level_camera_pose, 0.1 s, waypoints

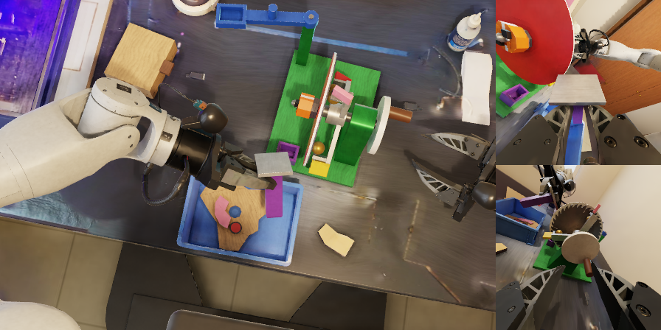R 277 927 246, -79 28 55, 32 -57 76, 49. L 33 911 195, 89 35 -28, 8 -73 -68, 18. Camera 1068, 0 97 23, 100 0 0
R569732311421528555532443576049 L508728299589535472508427432018

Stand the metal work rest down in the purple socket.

R570734320418531547527447581050 L509727300589536473504434425000
